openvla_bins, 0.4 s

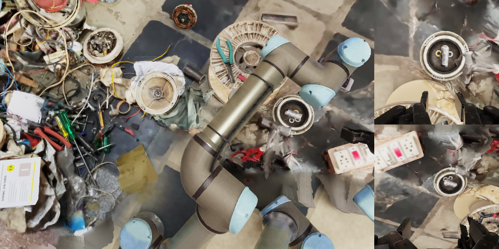R 505 16 871, 5 -25 97, -100 -6 4, 87. L 416 -131 1057, -3 18 98, -47 87 -17, 42. Camera 1280, -4 -23 -97

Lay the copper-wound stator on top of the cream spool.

128 128 128 128 128 128 255 68 72 136 136 138 113 255
